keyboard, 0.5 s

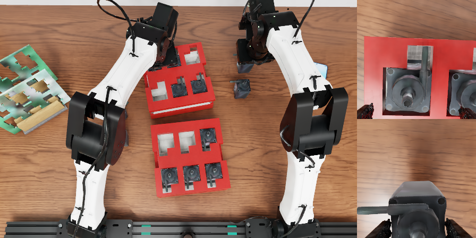R 213 799 465, -1 97 23, 100 -1 9, 42. L -65 793 455, -4 94 34, 98 -2 19, 63. Camera 903, 0 95 32, 100 0 0

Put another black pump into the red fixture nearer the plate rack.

R> a21 r45 s32 q16 l1 x42 L> a14 r15 s34 k3 e1 x1
